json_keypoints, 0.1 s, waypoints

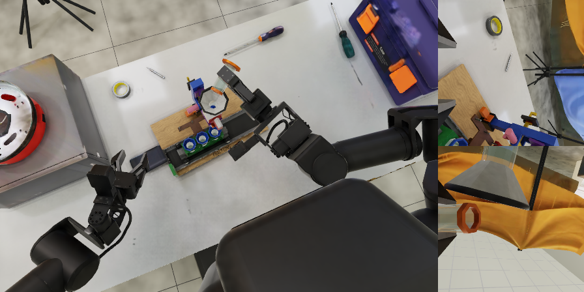R 406 -63 351, 90 41 14, -22 17 96, 28. L 343 237 191, 75 -40 -53, -47 -88 0, 57. Camera 158 49 893, 18 -7 -98, -36 -93 0
{"right": {"points": [297.9, -113.1, 334.5, 411.3, -67.5, 327.9, 400.6, -59.3, 373.9]}, "left": {"points": [252.7, 285.0, 253.9, 324.4, 202.8, 190.6, 360.7, 270.9, 190.5]}}

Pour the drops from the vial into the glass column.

{"right": {"points": [297.7, -114.6, 342.1, 408.2, -67.3, 348.4, 403.9, -63.9, 367.6]}, "left": {"points": [253.2, 285.9, 254.4, 324.1, 202.9, 191.1, 361.0, 271.5, 190.4]}}
